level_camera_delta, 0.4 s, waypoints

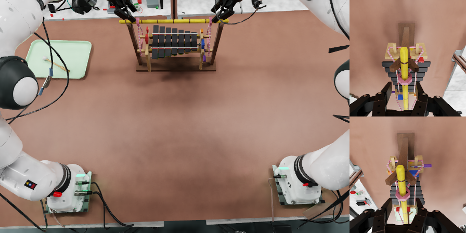R 155 672 711, -53 85 0, 0 0 -100, 52. L -188 669 717, 46 89 2, 1 -2 100, 51. Camera 1039, -2 93 36, 100 2 0

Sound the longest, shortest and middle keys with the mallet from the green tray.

R565448485501511513501 L413466497503505516499
